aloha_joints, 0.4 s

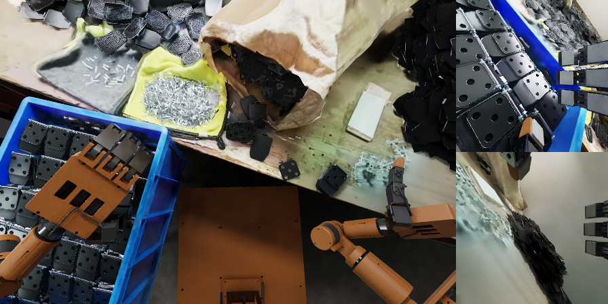R joints 99 -81 -140 -57 -113 129 150, 319 -437 103, 93 -1 -38, 2 100 1, 114, tips -129 -30 147, -227 -163 110, -204 -195 108, -177 -221 95. L joints -146 -27 38 112 -77 64 -124, 315 310 90, 22 25 -94, 97 6 24, 61, tips -130 58 130, -155 126 129, -130 154 128, -104 177 117. Camera 271 62 636, 17 -1 -98, -2 -100 1
[-2.540, -0.475, 0.662, 1.947, -1.338, 1.118, -2.158, 0.51, -0.130, 0.058, 0.130, -0.155, 0.126, 0.129, -0.130, 0.154, 0.128, -0.104, 0.177, 0.117, 1.723, -1.420, -2.444, -0.986, -1.973, 2.255, 2.623, 1.00, -0.129, -0.030, 0.147, -0.227, -0.163, 0.110, -0.204, -0.195, 0.108, -0.177, -0.221, 0.095]

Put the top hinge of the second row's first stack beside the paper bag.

[-2.600, -0.510, 0.615, 1.918, -1.400, 1.045, -2.173, 0.50, -0.130, 0.058, 0.130, -0.155, 0.126, 0.129, -0.130, 0.154, 0.128, -0.103, 0.176, 0.117, 1.723, -1.420, -2.444, -0.986, -1.973, 2.255, 2.623, 1.00, -0.129, -0.030, 0.147, -0.226, -0.162, 0.111, -0.204, -0.195, 0.108, -0.176, -0.221, 0.095]
